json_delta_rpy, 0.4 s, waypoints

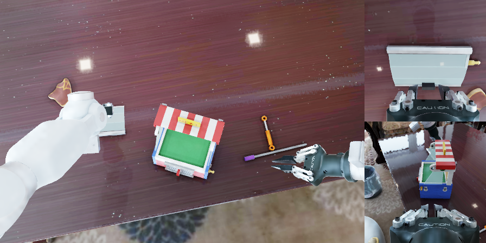R 399 -234 178, 33 69 -64, 90 -44 0, 12. L 697 189 19, 46 -2 -89, 9 100 2, 43. Camera 183 38 1148, 35 -7 -93, -19 -98 0

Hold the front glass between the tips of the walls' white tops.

{"right": {"position": {"x": 0.0, "y": 0.0, "z": -0.1}, "rotation": {"roll": 0.1, "pitch": 0.0, "yaw": 0.0}}, "left": {"position": {"x": -0.2, "y": -0.4, "z": 0.8}, "rotation": {"roll": 0.0, "pitch": -0.4, "yaw": 0.0}, "grip": 0.00}}
